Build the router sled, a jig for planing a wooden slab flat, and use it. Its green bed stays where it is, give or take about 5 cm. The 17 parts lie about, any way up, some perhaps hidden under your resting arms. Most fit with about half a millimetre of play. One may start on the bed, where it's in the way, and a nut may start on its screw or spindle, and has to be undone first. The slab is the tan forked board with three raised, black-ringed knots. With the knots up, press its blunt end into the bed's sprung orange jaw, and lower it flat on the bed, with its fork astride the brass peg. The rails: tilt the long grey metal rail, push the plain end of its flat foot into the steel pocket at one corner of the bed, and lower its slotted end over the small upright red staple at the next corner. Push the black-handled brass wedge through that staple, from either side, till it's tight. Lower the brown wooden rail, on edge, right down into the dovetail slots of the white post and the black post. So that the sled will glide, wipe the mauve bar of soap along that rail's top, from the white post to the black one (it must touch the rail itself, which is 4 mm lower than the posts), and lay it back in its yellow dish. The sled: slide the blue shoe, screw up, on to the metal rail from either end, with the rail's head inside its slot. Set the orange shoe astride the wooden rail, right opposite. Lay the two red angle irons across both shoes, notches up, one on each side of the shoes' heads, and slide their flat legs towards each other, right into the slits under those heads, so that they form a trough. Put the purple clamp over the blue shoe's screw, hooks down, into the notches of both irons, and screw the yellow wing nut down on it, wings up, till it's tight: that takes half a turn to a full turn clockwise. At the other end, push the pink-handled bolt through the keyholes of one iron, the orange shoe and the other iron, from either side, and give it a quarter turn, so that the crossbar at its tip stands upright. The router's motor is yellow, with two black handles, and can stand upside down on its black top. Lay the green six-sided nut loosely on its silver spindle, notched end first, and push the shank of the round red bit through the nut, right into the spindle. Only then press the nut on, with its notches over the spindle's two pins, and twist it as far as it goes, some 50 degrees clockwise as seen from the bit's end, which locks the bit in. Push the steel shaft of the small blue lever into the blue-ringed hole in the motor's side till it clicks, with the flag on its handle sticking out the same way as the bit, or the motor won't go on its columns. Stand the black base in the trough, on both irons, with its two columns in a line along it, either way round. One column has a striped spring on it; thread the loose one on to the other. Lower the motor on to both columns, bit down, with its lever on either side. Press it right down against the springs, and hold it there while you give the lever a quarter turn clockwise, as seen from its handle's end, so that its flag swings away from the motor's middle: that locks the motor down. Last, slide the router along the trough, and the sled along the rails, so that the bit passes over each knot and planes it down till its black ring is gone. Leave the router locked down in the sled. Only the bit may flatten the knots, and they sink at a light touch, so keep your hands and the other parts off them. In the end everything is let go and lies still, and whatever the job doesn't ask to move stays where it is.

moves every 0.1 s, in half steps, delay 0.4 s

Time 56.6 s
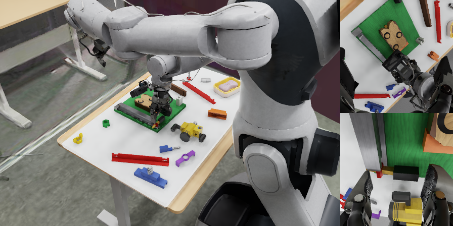C539 R490713496492599491559512580064e569636525 L449655526530586542584455530108e475587437

R501500498500500500460
hold
hold
hold
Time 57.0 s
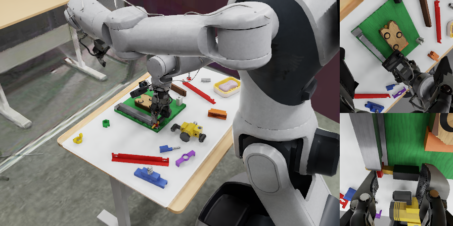C539 R490713496492599491559512580054e568636524 L449655526530586542584455530108e475587437

hold
R501500498502500499490
R501498498
R501498498505498497490
R501498498505498495490
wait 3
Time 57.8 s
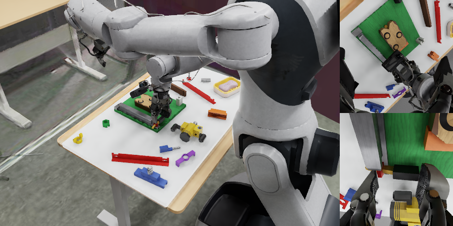C539 R490713496493599493559510580054e568636523 L449655526530586542584455530108e475587437

hold
R501500498500500500514
R501500498500500500513
R499500498500500500512
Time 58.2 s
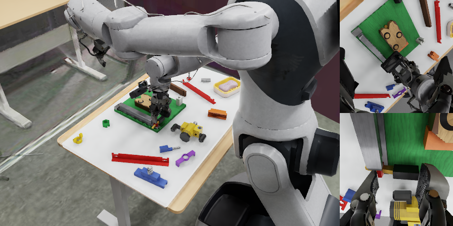C539 R490712496494600494559508580053e566635523 L449655526530586542584455530108e475587437

hold
R499500504
R500500506
R500500506
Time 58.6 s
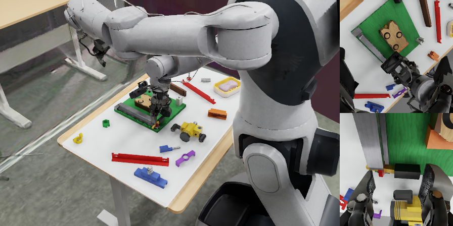C539 R490712495495600494559508580064e566635523 L449655526530586542584455530108e475587437

R500484506
R502466509
R499456512
R498456514
R499476510
R498492506
